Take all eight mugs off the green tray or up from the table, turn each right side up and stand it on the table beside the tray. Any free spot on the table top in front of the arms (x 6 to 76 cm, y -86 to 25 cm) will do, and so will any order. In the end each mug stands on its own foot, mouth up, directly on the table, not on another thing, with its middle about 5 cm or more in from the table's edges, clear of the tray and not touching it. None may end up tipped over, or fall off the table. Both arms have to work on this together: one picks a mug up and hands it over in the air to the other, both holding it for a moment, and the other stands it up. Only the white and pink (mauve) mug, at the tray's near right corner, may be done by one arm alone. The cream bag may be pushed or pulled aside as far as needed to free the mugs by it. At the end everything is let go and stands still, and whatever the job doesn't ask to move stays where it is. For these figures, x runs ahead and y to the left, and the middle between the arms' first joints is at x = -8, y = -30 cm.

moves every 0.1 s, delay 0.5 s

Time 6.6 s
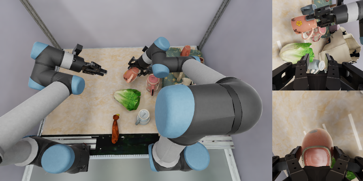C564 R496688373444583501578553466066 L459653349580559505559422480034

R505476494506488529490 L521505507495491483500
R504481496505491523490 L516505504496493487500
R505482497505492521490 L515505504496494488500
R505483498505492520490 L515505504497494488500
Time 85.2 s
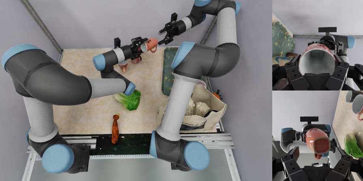C564 R534646402415515449514599506075 L515648392583518554515402510066

R520514495508505476510 L491524499486500524490
R521514494509505476510 L491523499486500523490
R521514494509505476500 L492522499486500523490
R521514494509505476500 L492522500486500523490
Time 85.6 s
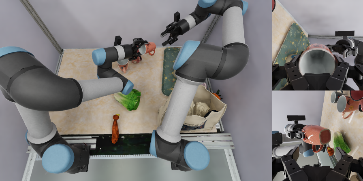C564 R538649401418534454532594512075 L514655393577539550533408521066

R521514495509505477500 L492521500486500524490
R521514495508505477500 L492521500486500524490
R521514495508505477500 L492521500486500524490
R521514495508505476500 L492521499486500524490
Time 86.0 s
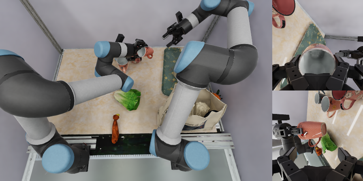C564 R543653400425553460550585518085 L512662393567560544550420532066

R521514495508505476500 L492520499486500523490
R520514494509504476500 L492521499486500523490
R519513494509504476500 L492523499485500524490
R519513494509504476500 L492523500485500524490
